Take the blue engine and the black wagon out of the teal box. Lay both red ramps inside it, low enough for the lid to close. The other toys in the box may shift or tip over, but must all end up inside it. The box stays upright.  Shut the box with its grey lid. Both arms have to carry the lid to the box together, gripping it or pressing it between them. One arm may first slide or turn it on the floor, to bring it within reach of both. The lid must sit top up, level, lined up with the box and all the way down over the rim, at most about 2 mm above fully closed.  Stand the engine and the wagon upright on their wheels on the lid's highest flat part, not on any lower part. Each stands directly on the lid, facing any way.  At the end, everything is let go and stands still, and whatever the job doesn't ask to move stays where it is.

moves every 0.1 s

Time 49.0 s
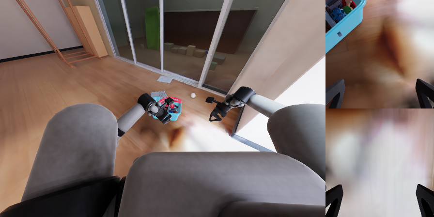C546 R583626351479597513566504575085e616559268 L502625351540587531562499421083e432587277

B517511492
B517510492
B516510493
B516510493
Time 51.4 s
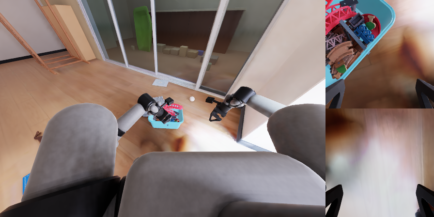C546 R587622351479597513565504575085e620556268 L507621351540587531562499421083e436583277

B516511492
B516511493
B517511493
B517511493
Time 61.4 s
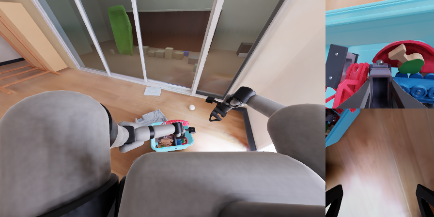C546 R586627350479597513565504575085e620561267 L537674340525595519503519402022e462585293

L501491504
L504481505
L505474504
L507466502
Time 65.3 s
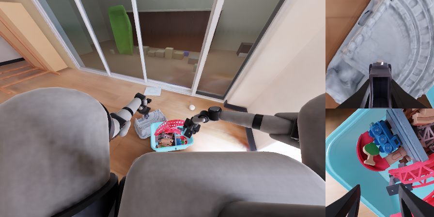C546 R543655334479598493413485546043e607561283 L463662384509596525592501460022e454577299

R478517496500469505495 L506513505
R479516497500471503500 L505505505
R479515497500472502500 L503500504
R483510498500480502500 L501498504
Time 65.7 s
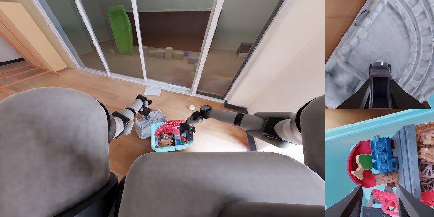C546 R537662332482597483402483508039e598568289 L465665385510596525592501460022e457577300

R487506500501488502500 L501497504
R493502501501494501500 L501498503
L501498503
L501499502
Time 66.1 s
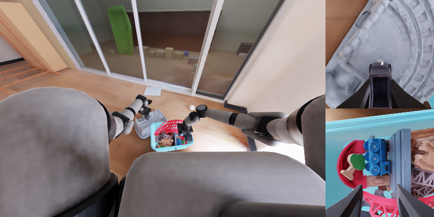C546 R535663332483597483402482500039e595570291 L464664385510596525592501460022e457576300

L502498502
L501499501
hold
hold
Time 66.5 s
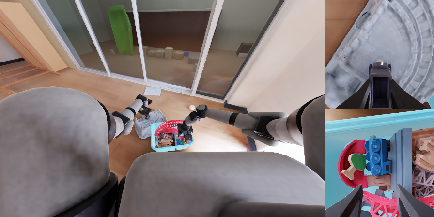C546 R535663332483597483402482500039e595570291 L465664385510596525592501460022e457576300

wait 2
R499512495
R498524489
R496529484
R495524486
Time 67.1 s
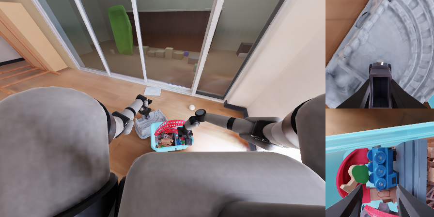C546 R535671329483597483401483500039e593574290 L465664385510596525592501460022e457576300

R495517492
R496514495 L502503500
R496513497 L503505500
R497511497 L504506499
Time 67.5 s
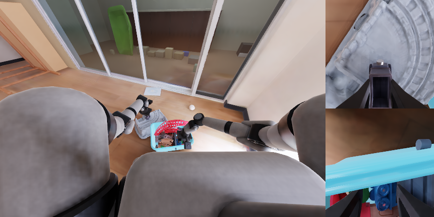C546 R535678326483597482401483499039e592578289 L466665386510596526591501459022e458577300

R497508499 L503505499
R497506501 L501504499
R497506501 L500504500
R497506501 L499504500
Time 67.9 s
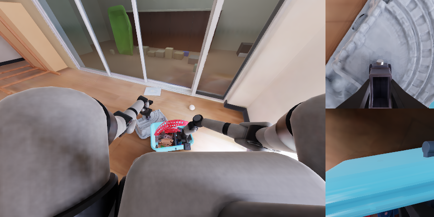C546 R535681326483597483401483500039e590580289 L466667386510596526591502460022e459577301

R497507500 L500504499
R498505500
R500503499499500500462 L501500500499501500519
R501502499499500500462 L500499500500501500519
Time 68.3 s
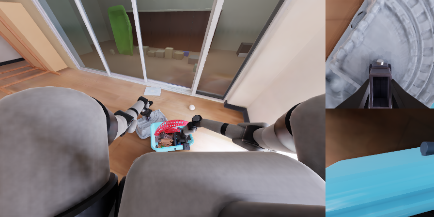C546 R533682326482597482402481499028e589581289 L466668385510596525591502459030e460576301

R501502499500500500473 L500498501500500500517
R501502499500500500474
R501502499500500499474 L499501498
R501502499
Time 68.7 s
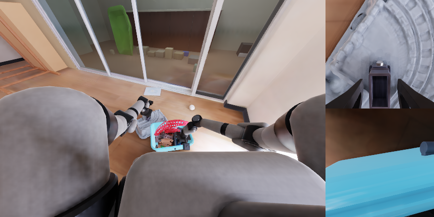C546 R533682326481597482402481499028e588581289 L466668386510596526591501459040e460576302

R502501499
R503501500
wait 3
R502496501 L499489497
R504491502 L497478494
R506488502 L493478493501500500500
R505486503 L489486490502499500500
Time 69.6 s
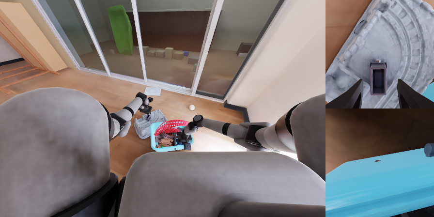C546 R536680326483597482401483500027e590580288 L467658386511595528591502458040e452577298

R501484505 L493493485
R500484504 L495494484500500500500
R501483503 L496490487502500499507
R502482503 L496489487503499499507
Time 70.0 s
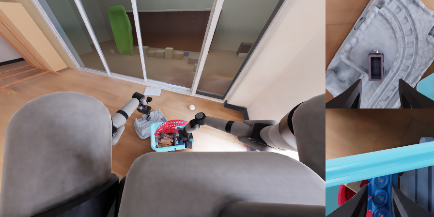C546 R537676327483597482402483501027e593577289 L467654382513594531591501458043e446580292

R501481504 L494490486502499499500
R501481504 L495490486502500499500
R501470506 L495483484503500498500
R502459508 L495477479505499498500
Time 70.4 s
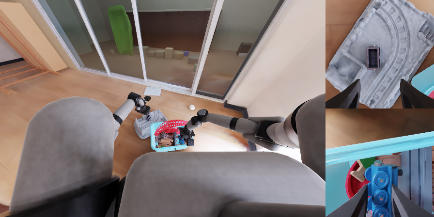C546 R538669327483597481402483501027e596573289 L466647377516592536591501458046e439583285

R502463510 L494488484
R502475507 L495502490
R500483501 L498506495
R498486498 L499503497
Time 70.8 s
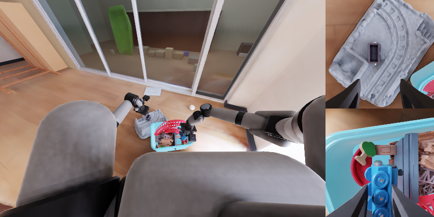C546 R539659330483597482401483501027e599566289 L465643374516591539591502459046e436585280

R498487501 L499503497
R498487502 L499503497e497494502
R497487501 L499502498e496494502
R497487500 L498501500
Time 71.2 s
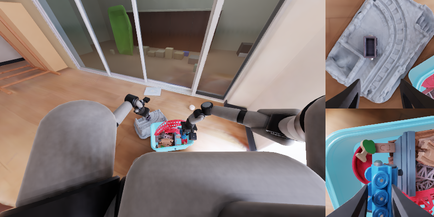C546 R540656331483597483401483501027e600564290 L466646371516592536591501459046e435585280

R497488500 L498495505
R498491499 L500496504
R497494499 L500498502
R497495498
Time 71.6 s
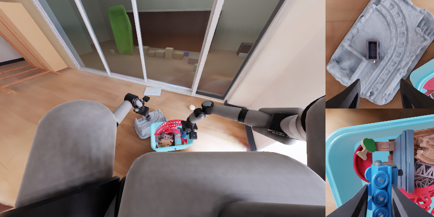C546 R540654332483597483401483501027e600563290 L465644373516591538591502459046e435584280

R496495498
R496495498
R496495498
R498496499
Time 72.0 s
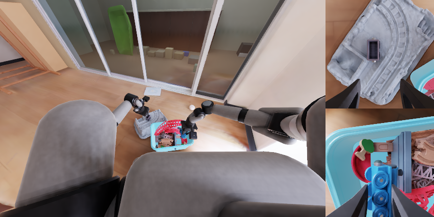C546 R539654331483597482402482500027e600563290 L465644373515591538591502459046e435584280

R499498500
hold
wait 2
R508498500500502501490 L499496495501504499506
R516497501500505502490 L499492490502508497506
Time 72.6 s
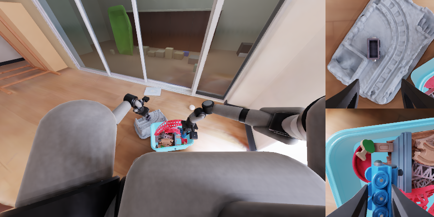C546 R540653331482597482402482500026e601563289 L464644372516591538591502458048e434583280

R537494502499510504490 L497487482503512496508
R552492503498513505490 L497486478504515496505
R563492503498515504490 L496490473503516496506
R563495500497516504490 L495490473503516496500
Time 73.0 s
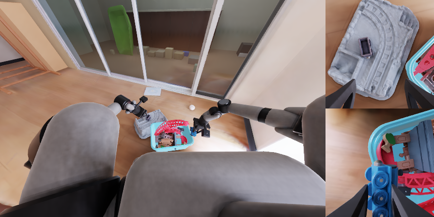C546 R560649332473595485405475517026e610556282 L464637365531586540579500438058e421574270

R558506493497519506490 L496488474503516495506
R555515489497522507490 L495486475504515496505
R549530480496525508490 L495486475504515496506
R544539477495527508490 L496488473503516496500
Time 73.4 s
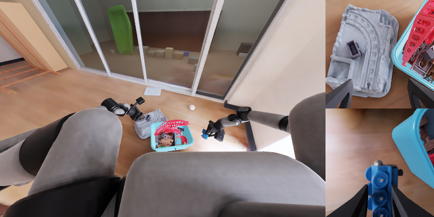C546 R581655328458591492418467546026e615556275 L463630356546581538563500422065e412562262

R530549480496521507490 L496493477502512497500
R519556486497515505490 L498495482501509498500
R503556492499509504490 L501499489499505499500
R493553493499506504490 L501500495
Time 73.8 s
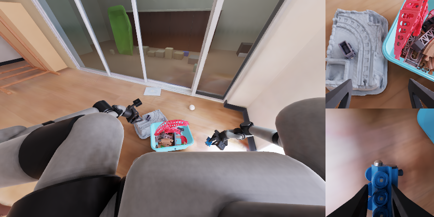C546 R590676324453588498431464563026e611570273 L461628351551579534555501417066e409554259

R492543496499503504490 L503500498
R493535498 L503499499
R493525498 L503499499
R491517499 L502500499
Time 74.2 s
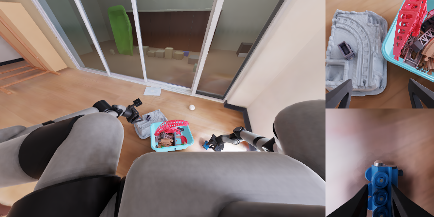C546 R589688324451587498432464564026e601582278 L462628351551579534555500416066e409554259

R494508499
R496504497
R498502497500501500521
R500501498500501500521
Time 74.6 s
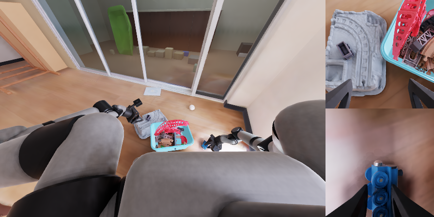C546 R587689324450586499433462564035e599584279 L462628351551579534555500416066e409554259

R502502497500500499518
R502502498
R501502498
hold
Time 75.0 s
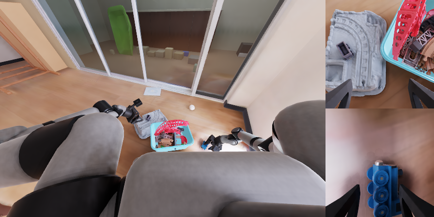C546 R587690324450587499433463564045e600584278 L462628351551579534555500416066e409554259

hold
hold
hold
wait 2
R504492500
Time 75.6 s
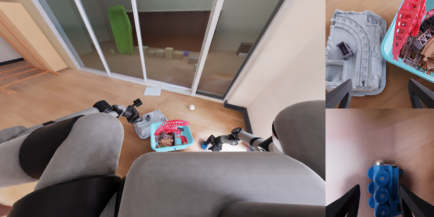C546 R588690323451587499433463564045e600584278 L462628351551579534555500416066e409554259

R509485500
R509479503498502498500
R504476508497504497500
R500474512498504497500
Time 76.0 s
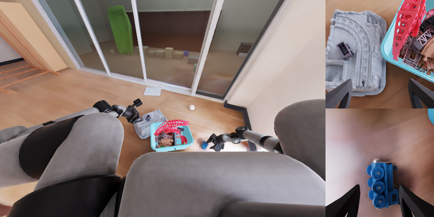C546 R588683324451587498435466568045e607576275 L462628351551579534555500416066e409554259

R500474512498504496500
R497474510496505495500
R494473512496506495500
R491471515496506496500
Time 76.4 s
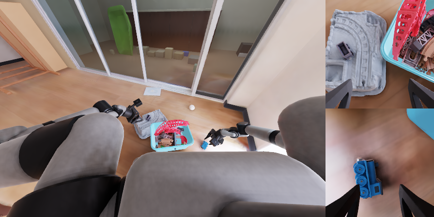C546 R584673328456590496439473575045e612566274 L462628351551579534555500416066e409554259

R490471514496506496500
R482465518494508494500
R473458522492511492500
R464456528492511493500
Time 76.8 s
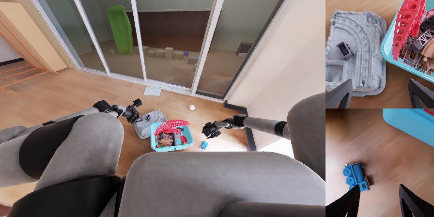C546 R576660334464593492450487585045e614557275 L462628351551579534555500416066e409554259

R459459528493510494500
R456465525493510494500
R451467524492510494500
R448473526492510494500
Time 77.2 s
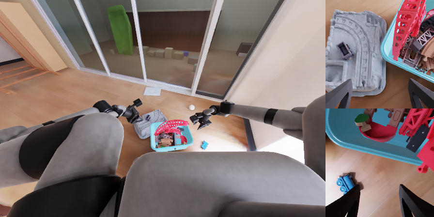C546 R560648345473595487465503594045e609554282 L462628351551579534555500416066e409554259

R446478527492511494500
R443489527490512494514
R443496529489513493514
R448500528491512493515
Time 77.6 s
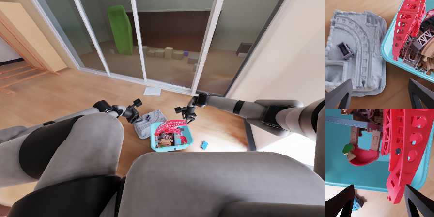C546 R542646353479595478483519597058e596560294 L462628351551579534555500416066e409554259

R450500526493510494508
R465499519495507496507
R476498512497504498500
R489497506
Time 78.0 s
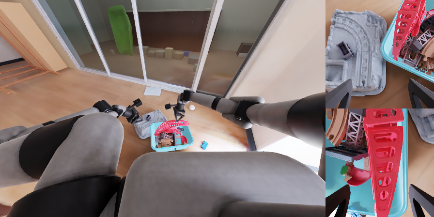C546 R526646360482595473495527596068e578563304 L462628351551579534555500416066e409554259

R499498504
R502498502
R502498502
R502497502
R502497502
R501498502
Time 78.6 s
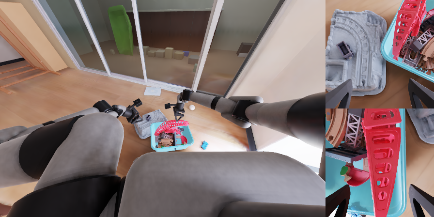C546 R526646361483595473496527596068e577563304 L462628351551579534555500416066e409554259

hold
hold
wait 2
R498510498500501499500
R497518496
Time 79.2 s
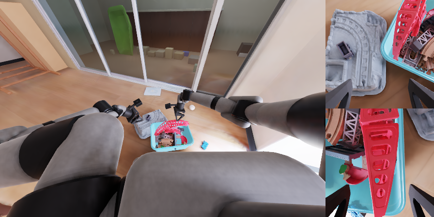C546 R527647362484595473497527596068e577563304 L462628351551579534555500416066e409554259

R495518495499501499500
R493517494
R494514496
R495512496
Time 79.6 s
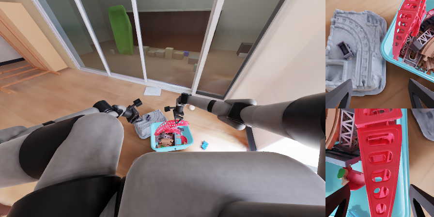C546 R526653360485595472499529596068e574566304 L462628351551579534555500416066e409554259

R496508497
R497507499
R496508499
R496509497
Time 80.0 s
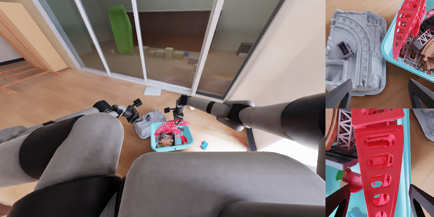C546 R526656359485595472499529596068e574568304 L462628351551579534555500416066e409554259

R496509497
R496509498
R496506499501499501460
R496503499501499501460
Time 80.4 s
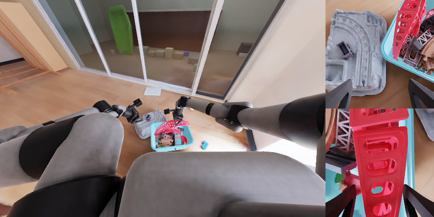C546 R526658358485595471499529596045e573569303 L462628351551579534555500416066e409554259

R497501500501500501460
R497501500501500500465
R498502500501500500465
R497502500501499501465
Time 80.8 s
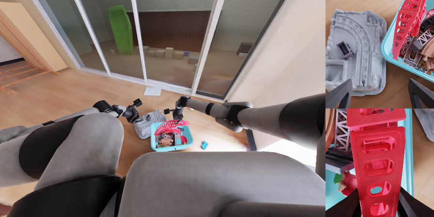C546 R525658358485595472499528596037e573569303 L462628351551579534555500416066e409554259

R498501499
R498501499
R498501499
R498501499
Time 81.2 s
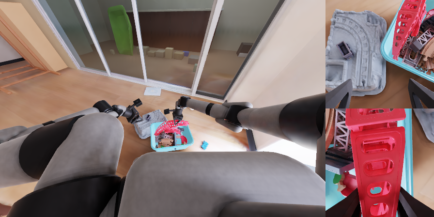C546 R525658359485595472498528596037e573569303 L462628351551579534555500416066e409554259

R499498499501500495490
R499496499501500491490
R501492501501500490490
R504491501501500491490
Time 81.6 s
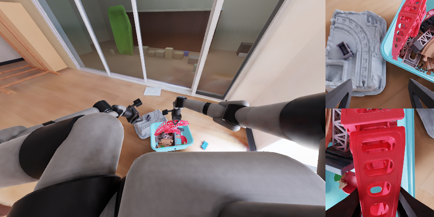C546 R524658358492596474500526597037e570568304 L462628351551579534555500416066e409554259

R514492501500500494490
R519492502
R518493502
R516494500
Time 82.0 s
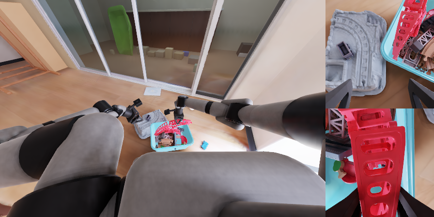C546 R530656358497597475502525597037e573566304 L462628351551579534555500416066e409554259

R510493498
R508491498
R508492499
R509493499
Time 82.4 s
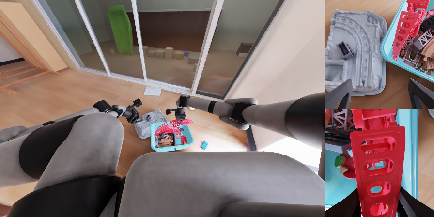C546 R532654358497597475501525597037e576565304 L462628351551579534555500416066e409554259

R509493498
R509492499
R507494500
R504496500
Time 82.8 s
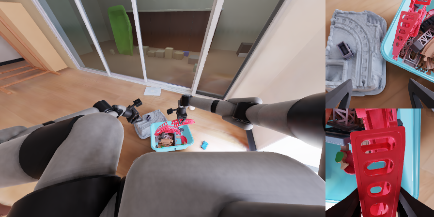C546 R534653357497597475501525597037e578564303 L462628351551579534555500416066e409554259

R502496499
R501496499
R502497501
R501498501
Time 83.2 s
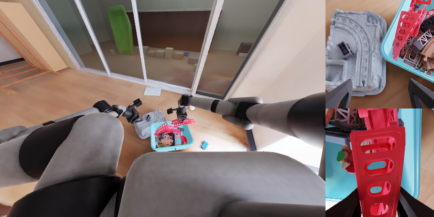C546 R535653357497597475501526597037e578563303 L462628351551579534555500416066e409554259

hold
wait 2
R501500497502495502490
R502499495504489504490
R505499491508479507490
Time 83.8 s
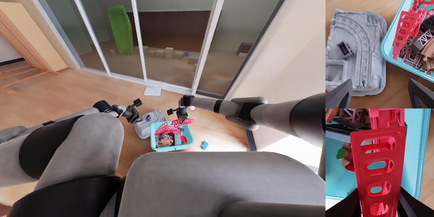C546 R534652356496597477489522597037e583562301 L462628351551579534555500416066e409554259

R508499487511473509490
R510499485512471509490
R512499486512471509490
R510500487512470510490
